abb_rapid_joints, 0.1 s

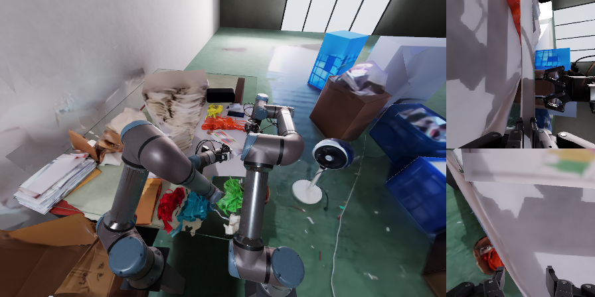R joints 83 -38 49 -93 -84 35, 798 -220 86, -12 11 -99, 66 75 1, 53. L joints 49 -55 122 -224 -90 91, 597 -70 151, 69 -61 -39, 28 -27 92, 10. Camera -129 -55 923, 69 3 -72, 5 -100 1
T_ROB_R: MoveAbsJ [82.7,-37.7,48.6,-93.0,-83.9,34.7], vmax, fine, tool0;
T_ROB_R: g_MoveTo 52.9;
T_ROB_L: MoveAbsJ [48.8,-54.7,122.0,-224.4,-90.0,91.2], vmax, fine, tool0;
T_ROB_L: g_MoveTo 9.9;

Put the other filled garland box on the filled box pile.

T_ROB_R: MoveAbsJ [82.2,-35.9,44.3,-90.4,-84.0,34.2], vmax, fine, tool0;
T_ROB_L: MoveAbsJ [49.0,-55.7,122.4,-225.5,-90.3,91.2], vmax, fine, tool0;
T_ROB_L: g_MoveTo 0.0;
